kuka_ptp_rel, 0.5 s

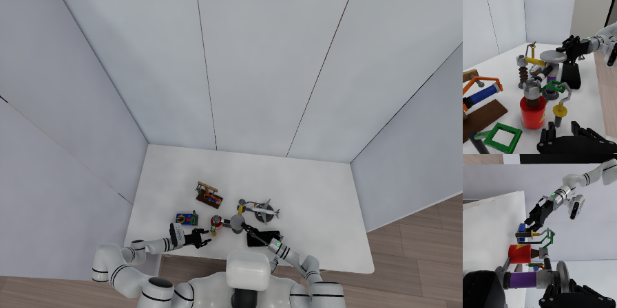R joints -1 121 -107 -38 -41 -74 -60, 282 -21 129, 53 85 1, 1 -2 100, 21. L joints -21 -76 171 65 164 -43 -204, 246 153 60, 26 -79 -56, -95 -32 0, 35. Camera 27 21 1349, 46 1 -89, 1 -100 -1

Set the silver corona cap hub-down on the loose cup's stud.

R: PTP_REL {A1 -2.15, A2 -4.37, A3 -2.25, A4 -0.05, A5 3.24, A6 -3.82, A7 -0.29}
R: GRIP(17.8)
L: PTP_REL {A1 -1.03, A2 -3.82, A3 -0.18, A4 -1.89, A5 -0.24, A6 2.16, A7 -0.01}
L: GRIP(32.4)
